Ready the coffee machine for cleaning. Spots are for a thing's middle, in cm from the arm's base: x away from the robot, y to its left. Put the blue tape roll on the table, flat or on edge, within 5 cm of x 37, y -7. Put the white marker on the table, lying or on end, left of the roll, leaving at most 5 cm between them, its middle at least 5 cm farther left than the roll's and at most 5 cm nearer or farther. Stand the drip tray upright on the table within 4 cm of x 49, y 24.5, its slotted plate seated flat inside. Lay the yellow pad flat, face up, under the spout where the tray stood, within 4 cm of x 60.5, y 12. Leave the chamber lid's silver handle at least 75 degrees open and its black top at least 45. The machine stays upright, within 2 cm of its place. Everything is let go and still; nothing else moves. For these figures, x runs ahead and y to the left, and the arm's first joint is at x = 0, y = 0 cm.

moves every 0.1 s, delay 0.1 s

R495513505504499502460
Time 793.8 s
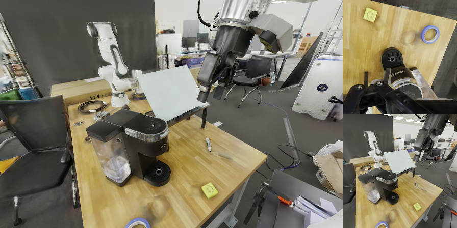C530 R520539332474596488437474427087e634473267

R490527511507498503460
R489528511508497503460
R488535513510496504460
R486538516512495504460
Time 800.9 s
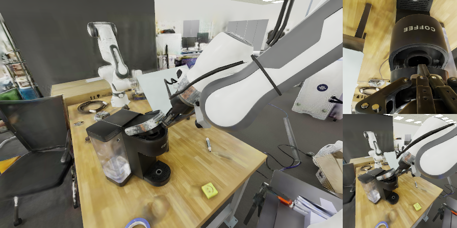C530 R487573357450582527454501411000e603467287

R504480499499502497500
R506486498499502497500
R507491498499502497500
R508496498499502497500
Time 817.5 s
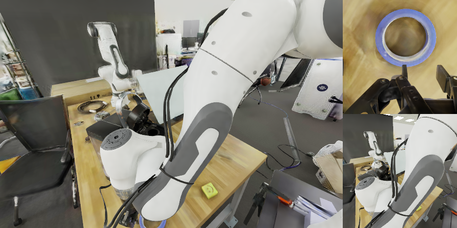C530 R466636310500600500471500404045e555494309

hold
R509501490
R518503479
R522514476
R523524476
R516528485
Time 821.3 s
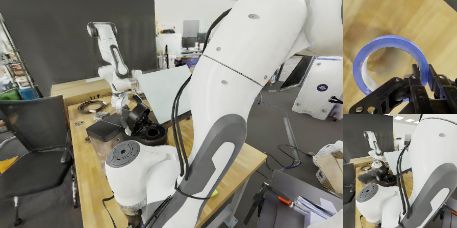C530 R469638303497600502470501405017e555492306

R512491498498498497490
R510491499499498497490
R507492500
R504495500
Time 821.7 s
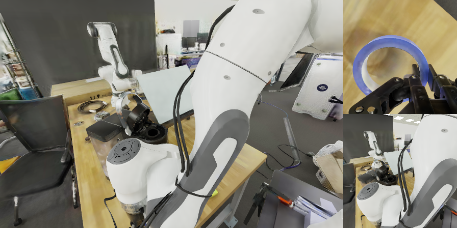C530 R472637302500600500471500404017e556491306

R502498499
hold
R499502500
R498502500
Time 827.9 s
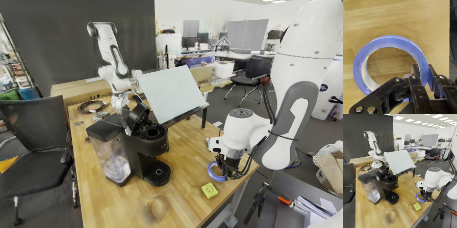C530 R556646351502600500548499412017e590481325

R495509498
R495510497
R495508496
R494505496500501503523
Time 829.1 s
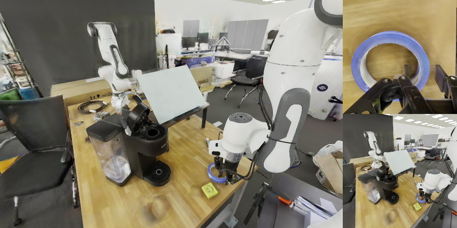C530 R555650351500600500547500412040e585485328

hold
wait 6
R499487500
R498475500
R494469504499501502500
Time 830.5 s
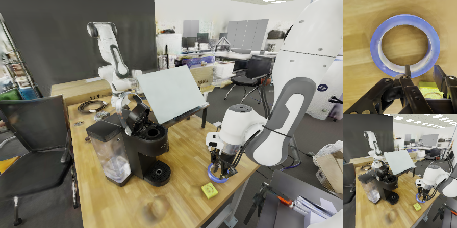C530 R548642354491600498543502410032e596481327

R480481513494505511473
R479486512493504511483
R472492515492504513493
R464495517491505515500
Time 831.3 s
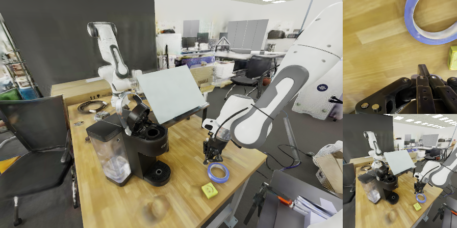C530 R533634363468594492530502405000e614486336

R458496519490505517500
R455494520490505519500
R459494518492505517500
R457493519492505519500
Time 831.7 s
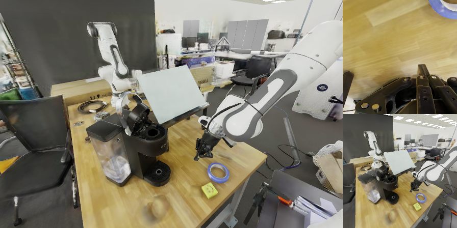C530 R522633368454588488523498403000e621496345

R455492521491506520500
R458491519493505518500
R458491521493506518500
R461491519494505518500
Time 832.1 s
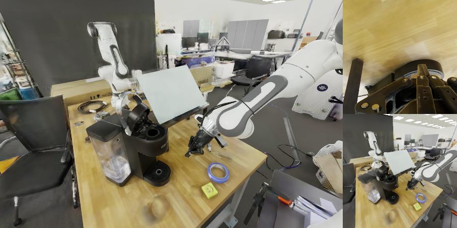C530 R511633373441579485516494402000e627508353

R464491518495505516500
R468491516495504515500
R477492512497502511500
R481491511498502510500
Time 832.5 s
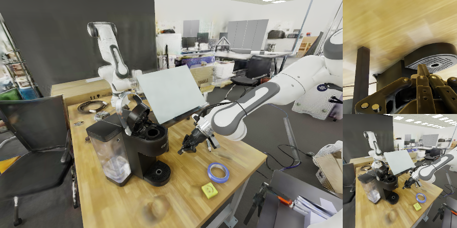C530 R502632377431571485512490401000e630520358

R484491510499501509500
R485490509499501508500
R486490509499501508500
R487491508499501507500
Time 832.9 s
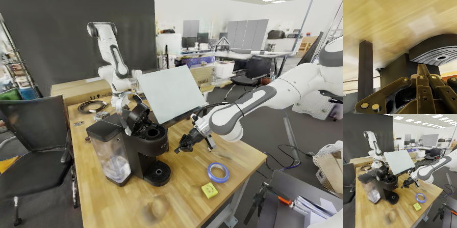C530 R498632379427566485510488401000e632526359

R487491508499501507500
R487491508500501507500
R490491507500500506500
R493492506501500505500
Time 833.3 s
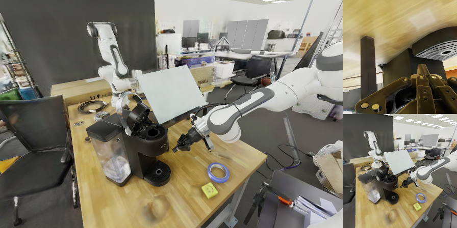C530 R495631381424563485508486401000e632530360

R495492504501499504500
R497492504501499503500
R497492503501499503500
R498492503501499503500
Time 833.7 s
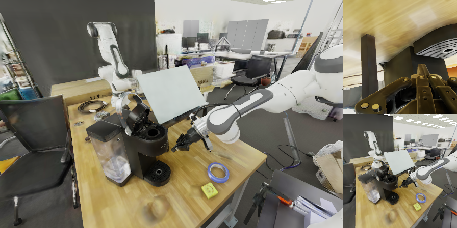C530 R494631381423562485508486401000e633532361

R499493502
R500496501
hold
R500500497
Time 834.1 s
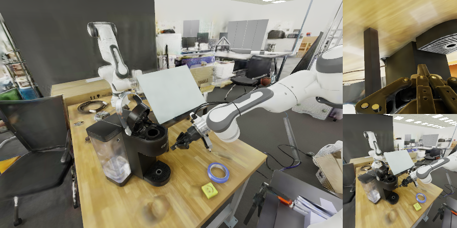C530 R494629383421560486508487401000e633533361

R500501497
R500501497
R501501498
R501500498
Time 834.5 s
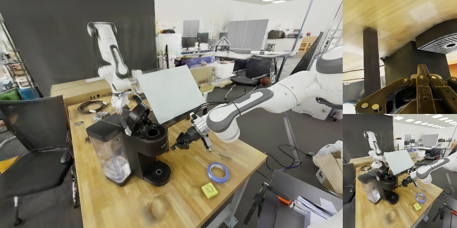C530 R494629382421559486508487401000e634533361

hold
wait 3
R495510500500499500500
R488520499500498501500
R480532499500498503500
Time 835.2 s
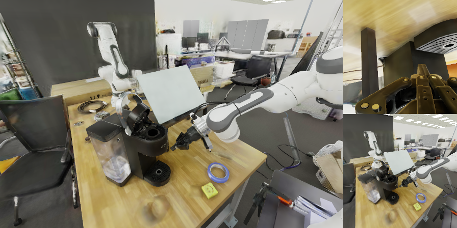C530 R494629381421559484509487401000e633534361

R473542500501498504500
R471546501501498504500
R470546501501499503500
R474540503
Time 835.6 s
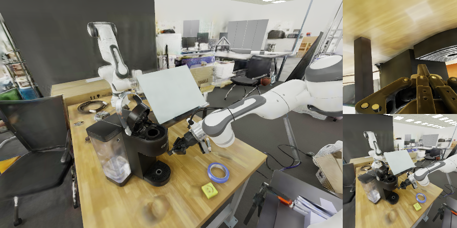C530 R489638380420557482512486402000e630542363

R478535503
R480525499
R481518493
R479512486503501500500
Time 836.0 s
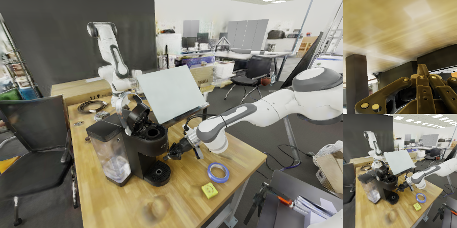C530 R483645379419556480513485402000e625551364

R478510482503501500500
R476509477503501500500
R475509473
R476508468
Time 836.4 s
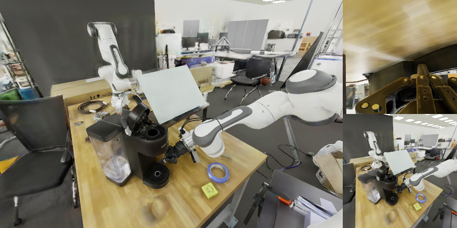C530 R477646373419555480515486402000e620552365

R478507465501501499500
R483507463
R487506462501501500500
R492506462
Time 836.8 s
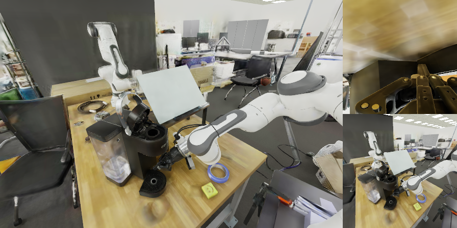C530 R470646363419555479517487402000e613553366

R495505461
R497505460
R498504461501502500500
R500503470
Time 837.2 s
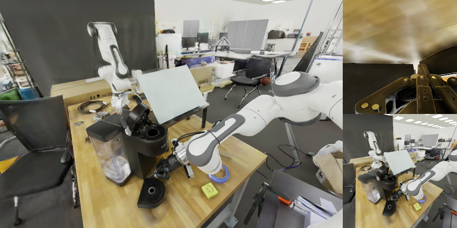C530 R468647352419554478517487402000e609553366

R501502475
R501502480
R502502482e492500500
R502502484500502500500e492500500
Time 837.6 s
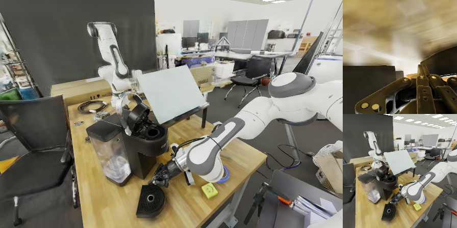C530 R468647345419554478517487402000e606553366

R501502485
R500501487
R500502487
R500503487
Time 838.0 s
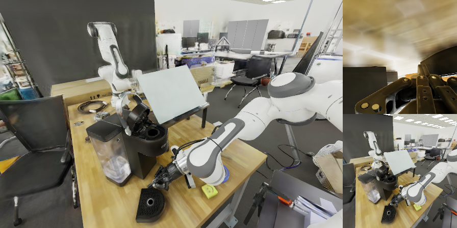C530 R468647341419554478518486403000e605553365

R500503487
R500503489
R500502493
R500502495
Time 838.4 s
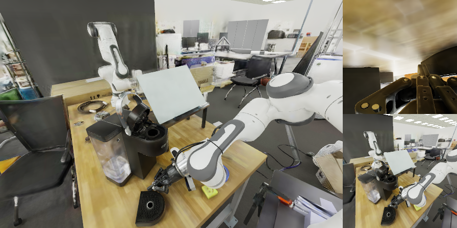C530 R468647338419554478518487403000e604554365

R501502497
R501502497
R501502497
R500502497
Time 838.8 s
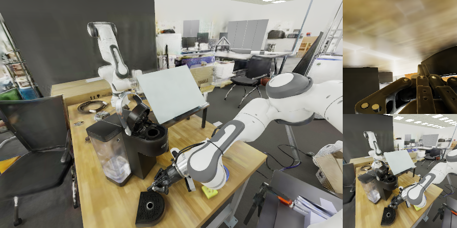C530 R468647338418554478517487402000e603554365

R500502498
hold
hold
R501500502
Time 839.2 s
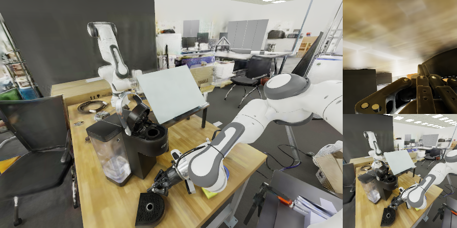C530 R468648337418554480516487402000e602554365

R501500502
R501500502
R501500502
R501500502
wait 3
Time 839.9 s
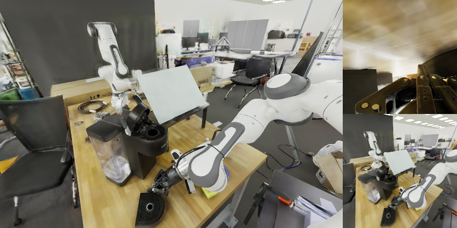C530 R468648337418554480516487402000e602554365

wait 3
R510496505
R519492510
R528475515503501499540
R534461516505502497540
R542460509507502496540
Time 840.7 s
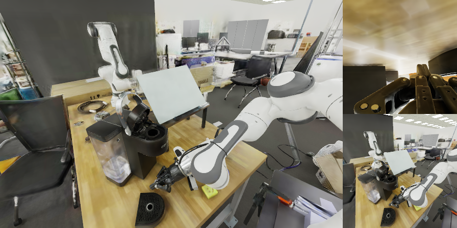C530 R472646342418554482514489402007e606550365

R547464502509503495540
R551473497509503494540
R555483493507500494540
R558491493505497494531
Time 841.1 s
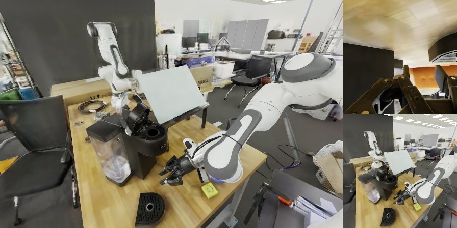C530 R483636344419557489511497401045e612536365

R559494494504495495522
R559495494503492496513
R558496492503489496500
R556496491502487497500
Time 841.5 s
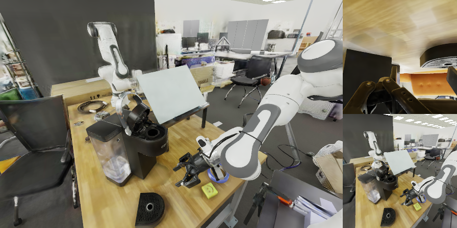C530 R498635344422561488514499401072e622528362

R555496491502487497500
R554495491503487498500
R552494491503487499500
R548492491503487499500
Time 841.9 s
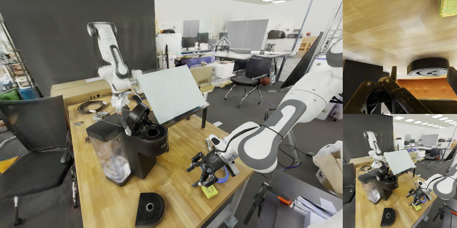C530 R515635343426565481524498403072e640523355

R541491492503487500500
R533489494503489501500
R526489495503490501500
R516490496503492502500
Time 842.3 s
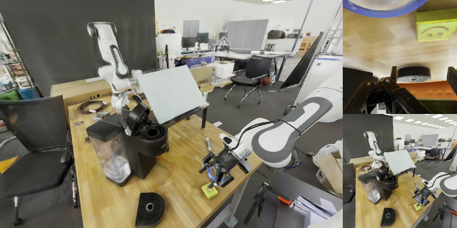C530 R529636341430567474532497405072e654521346

R512490496503492502500
R509490497504493502500
R508490498504493502500
R508490499504494502500
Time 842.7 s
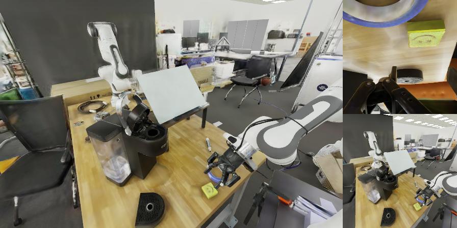C530 R534635340432567471536496407072e660520342

R508490499504494503500e517501484
R507491499503494503500e518503484
R507490499503494503500
R503490500503496503500
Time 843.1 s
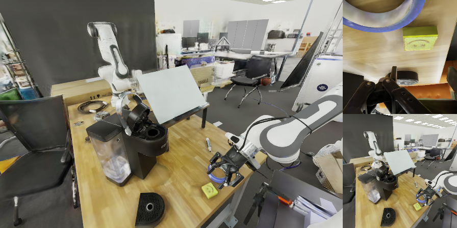C530 R537636340434568469539496408072e662519339

R499489501503496504500
R496490500503496504500
R495490500503496504500
R495490501503496504500
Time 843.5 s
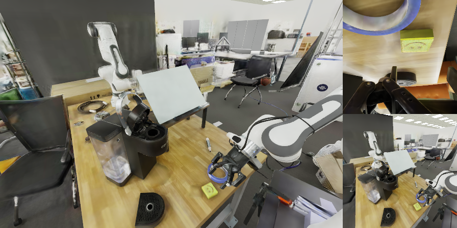C530 R539635340434569469539496408072e664519337

R495490501503497504500
R496491501503498504500
R497494501502499503500
R497497500
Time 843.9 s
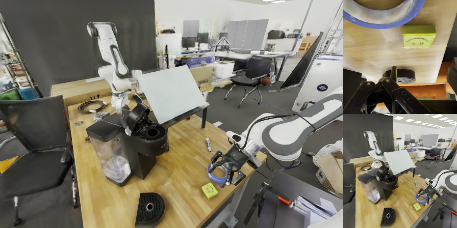C530 R538634340434568469542499409072e665519336

R497499500
R497499500
R497500500
R498500501
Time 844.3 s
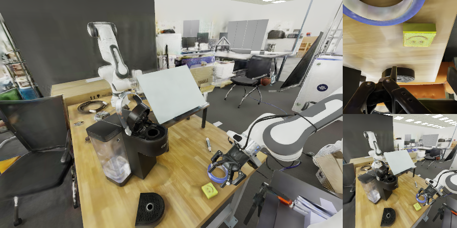C530 R538633340433568469542501409072e665519336

hold
hold
R500501502
R500501502
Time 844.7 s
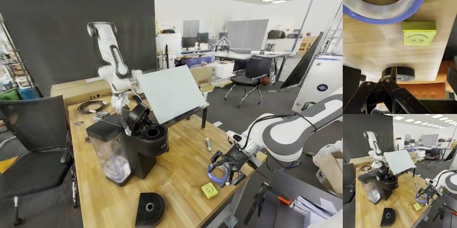C530 R538633340433567469542500409072e665519336

R500501502
R500501502
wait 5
R496515498500498500500
R493529497499496500500
R492529497499496500500
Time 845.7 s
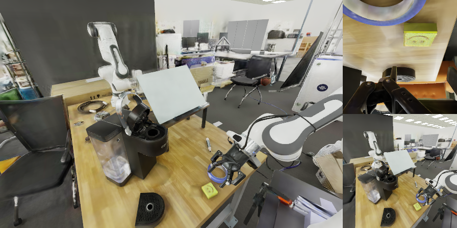C530 R538634340433567468543500410072e665520337

R489533497500496501500
R487534497500497501500
R488532497
R489529497
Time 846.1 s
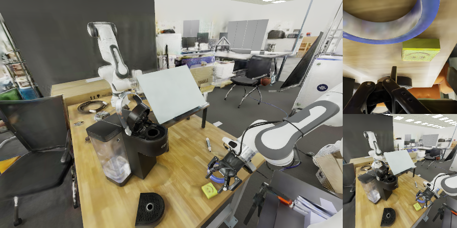C530 R536643338435567465546499411072e661526343

R492520499
R495513500
R498507501
R500505501
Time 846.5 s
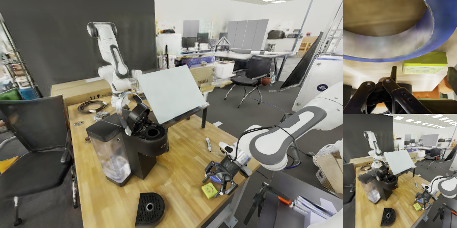C530 R533648338435567464547498412072e657530348

R501504501502500501460
R501503500502500501460
R500503500501501500460
R499501499501501500460
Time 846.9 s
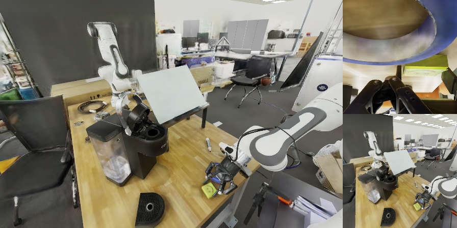C530 R534649338434567465547499412056e657531348

R499501499500501500460
R499501499500500500460
R499501499500500500460
hold
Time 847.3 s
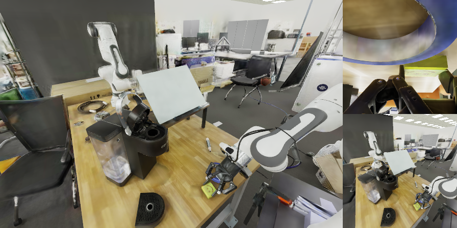C530 R534649338434567465547501412052e657531348

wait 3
R500498499
R500495499
R500489499
R500483499
R500476499
R501470499
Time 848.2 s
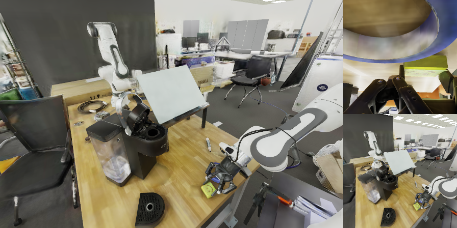C530 R533648338434566466547502412052e657531348

R504471498
R508474497498501497490
R510481495498500496490
R511487494497499495490
